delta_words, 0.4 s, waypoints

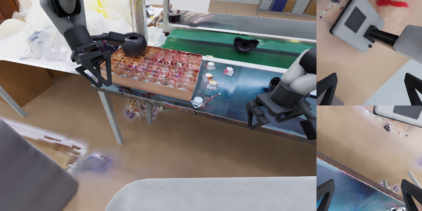R 303 358 276, 0 100 1, -97 1 -25, 89. L -151 255 333, 37 83 -41, 56 -55 -62, 89. Base. Camera 459, -1 72 70, 100 1 0

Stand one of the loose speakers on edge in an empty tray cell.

R right 1 down 1 tipaway 0 L down 1 cw 1 B519507496
